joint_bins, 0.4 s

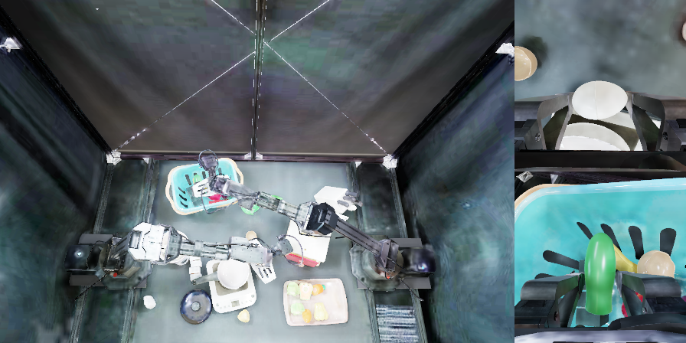R joints -20 59 -61 -9 51 51, 274 208 83, 34 56 -76, 46 -80 -39, 31. L joints -2 30 -11 3 70 -32, -15 -16 66, 6 -2 -100, -88 -47 -4, 49. Camera -187 28 1252, 41 -3 -91, 0 -100 4

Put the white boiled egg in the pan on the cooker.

128 128 128 128 128 128 187 128 125 125 128 135 130 174
